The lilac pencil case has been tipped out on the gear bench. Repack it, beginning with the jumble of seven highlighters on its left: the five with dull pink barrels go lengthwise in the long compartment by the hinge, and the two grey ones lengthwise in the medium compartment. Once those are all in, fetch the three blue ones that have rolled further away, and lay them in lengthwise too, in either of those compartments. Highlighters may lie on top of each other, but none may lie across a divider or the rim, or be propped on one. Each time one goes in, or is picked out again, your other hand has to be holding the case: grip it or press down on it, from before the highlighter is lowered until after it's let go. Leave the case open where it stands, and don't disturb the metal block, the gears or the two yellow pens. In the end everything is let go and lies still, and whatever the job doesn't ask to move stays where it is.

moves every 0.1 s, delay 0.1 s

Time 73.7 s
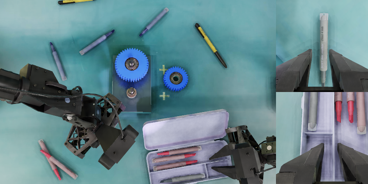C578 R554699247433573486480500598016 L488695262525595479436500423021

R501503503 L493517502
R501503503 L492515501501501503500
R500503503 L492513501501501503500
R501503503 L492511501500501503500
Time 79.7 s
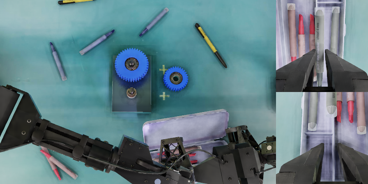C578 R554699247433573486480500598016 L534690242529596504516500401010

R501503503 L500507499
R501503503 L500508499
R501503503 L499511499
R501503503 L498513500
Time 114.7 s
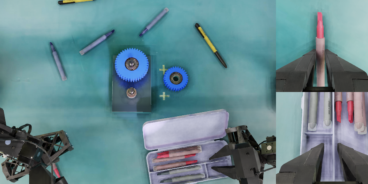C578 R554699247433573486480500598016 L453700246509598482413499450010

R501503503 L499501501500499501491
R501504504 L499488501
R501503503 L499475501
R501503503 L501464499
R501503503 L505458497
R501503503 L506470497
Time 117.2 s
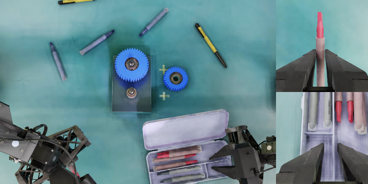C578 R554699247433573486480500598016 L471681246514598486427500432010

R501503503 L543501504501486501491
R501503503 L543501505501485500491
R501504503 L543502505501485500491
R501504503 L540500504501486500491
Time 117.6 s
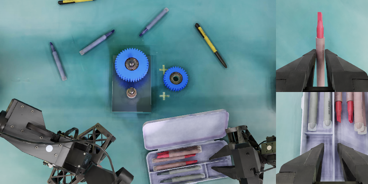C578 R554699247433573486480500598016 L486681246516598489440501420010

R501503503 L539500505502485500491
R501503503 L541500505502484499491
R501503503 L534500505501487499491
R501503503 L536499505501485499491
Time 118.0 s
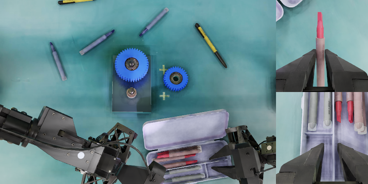C578 R554699247433573486480500598016 L498681246518598494455502411010

R501503503 L539500505501482500491
R501503503 L530499505501487500491
R501503503 L530497506502486499491
R501503503 L534497506502483499491
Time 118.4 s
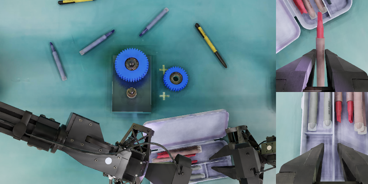C578 R554699247433573486480500598016 L509681247518598498473503404010

R501503503 L537498505502480499491
R501503503 L537497507502479499491
R501503503 L534498507502479499491
R501503503 L531497507502479498491
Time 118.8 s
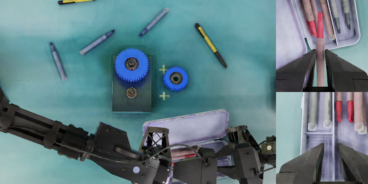C578 R554699247433573486480500598016 L522681247518598505498506400010

R501504503 L529503507502483498491
R501503503 L528508506502486499491
R501503503 L519505506501492499491
R501503503 L511508507501496499491
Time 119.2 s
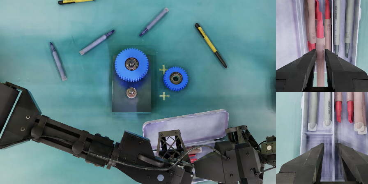C578 R554699247433573486480500598016 L530685247517598510515507401010

R501503503 L507510506
R501503503 L506512504
R501504503 L505511504
R501503503 L504509504
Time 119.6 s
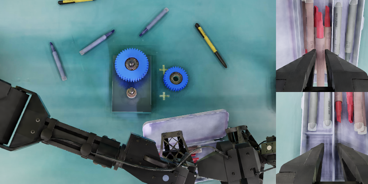C578 R554699247433573486480500598016 L531690246517598510516507402010

R501503503 L503505505
R501503503 L501506505
R501503503 L500506505
R501503503 L500508505
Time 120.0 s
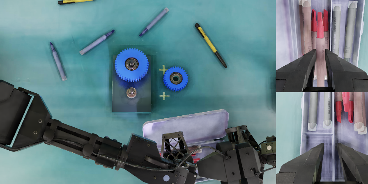C578 R554699247433573486480500598016 L532692246518598510516507402010

R501504503 L500508505
R501503503 L499507505
R501503503 L499504505
R501503503 L500502506
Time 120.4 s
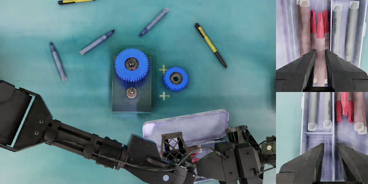C578 R554699247433573486480500598016 L532694246518598510516507402010

R501503503 L500500505
R501503503 L500500505
R501503503 L500499504
R501503503 L500499505
R501503503 L500498504
R501503503 L501496503
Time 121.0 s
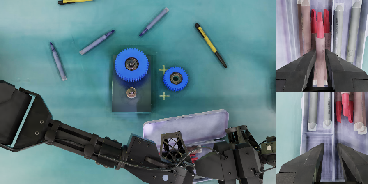C578 R554699247433573486480500598016 L531695247517598511516508402010

R501503503 L502495503
R501503503 L501497502
R501503503 L501497502
R501503503 L500497500
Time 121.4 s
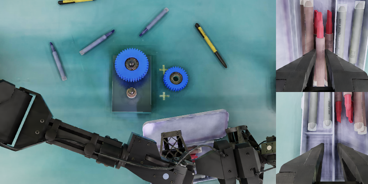C578 R554699247433573486480500598016 L532695248517598511516508402010

R501503503 L500497499
R501504503 L501495499
R501503503 L500497499
R501503503 L500497499
R501503503 L500497499
R501504503 L501497498
R501503503
R501503503
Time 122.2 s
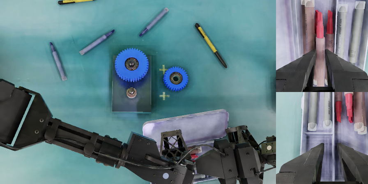C578 R554699247433573486480500598016 L532695248518598511517508402010

R501503503
R501504503
R501503503
R501504503
R501503503
R501504503 L500500501500500500514
R501503503 L500500501500500500507
R501504503
R501503503
R501503503
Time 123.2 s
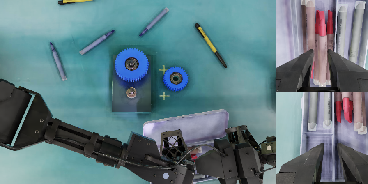C578 R554699247433573486480500598016 L532695248518598511517508402017

R501503503
R501503503
R501504503 L500482500
R501503503 L500465500
R501503503 L500447506500497499500
R501503503 L500437512500495497500
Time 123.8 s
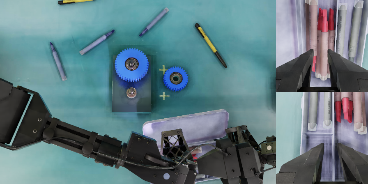C578 R554699247433573486480500598016 L531686248517598511518508402017

R501503503 L498451524500493496500
R501503504 L497469537500491496500
R501503503 L497484542500490498500
R501503503 L496497546501490499500
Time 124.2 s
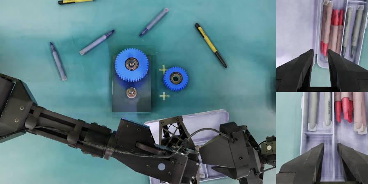C578 R554699247433573486480500598016 L531670256522597512526506404017

R501503503 L495501545501491498500
R501503503 L495503546501491498500
R501504503 L494505545501492499500
R501503503 L493506547501492499500
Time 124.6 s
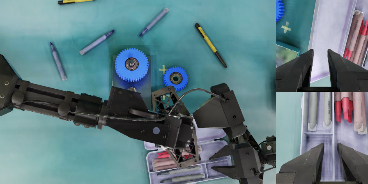C578 R554699247433573486480500598016 L529669271523596515536506407017

R501503503 L493506547501492499500
R501503503 L495506533501494500500
R501503503 L495506533501495500500
R501503503 L494506535501495499500
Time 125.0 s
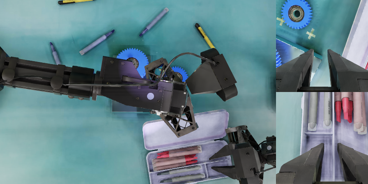C578 R554699247433573486480500598016 L527669284524595518543506410017

R501503503 L493506541500493499500
R501503503 L495506535500494500500
R501503503 L495508536501494500500
R501503503 L494508537501494500500
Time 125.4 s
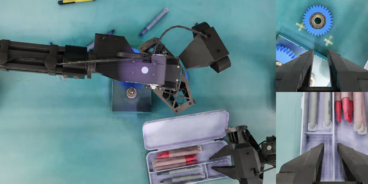C578 R554699247433573486480500598016 L526669295525595519549505413017

R501504503 L493508540501494500500
R501503503 L495507533501495500500
R501503503 L494507535500495500500
R501503503 L494507537500495500500
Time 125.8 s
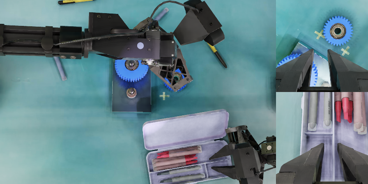C578 R554699247433573486480500598016 L524669307526594522555504417017

R501503503 L493508542500494500500
R501503503 L494508534500495501500
R501503503 L494509533500495500500
R501503503 L494509534501495500500
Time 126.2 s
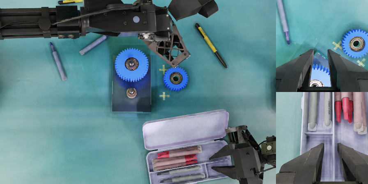C578 R554699247433573486480500598016 L523669319527593524561503421017

R501503503 L493509539501495500500
R501503503 L493509532501496501500
R501503503 L493518532500495500500
R501503503 L494527530500495500500
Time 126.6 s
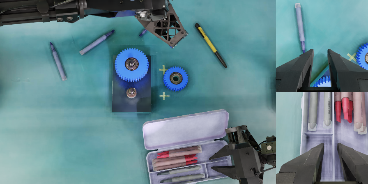C578 R554699247433573486480500598016 L521670330527593526566502425017

R501503503 L495532531500494500500
R501503503 L494529525500495502500
R501503503 L495536516499496503500
R501503503 L496540506499496503500
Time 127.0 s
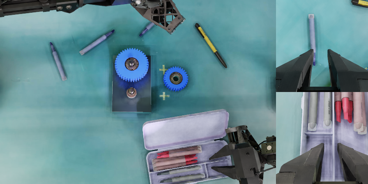C578 R554699247433573486480500598016 L520673338529591528570500428017

R501504503 L496543504499496503500
R501503503 L496539504499497503500
R501503503 L496535504499498503500
R501503503 L495533502499498503500
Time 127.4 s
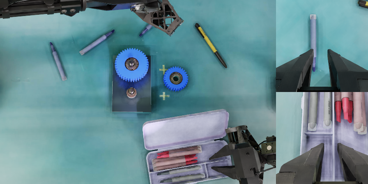C578 R554699247433573486480500598016 L521680338530591529572499431017

R501503503 L495531502499498504500
R501503503 L495529502500499504500
R501503503 L495530502499499504500
R501504503 L495529502499499504500
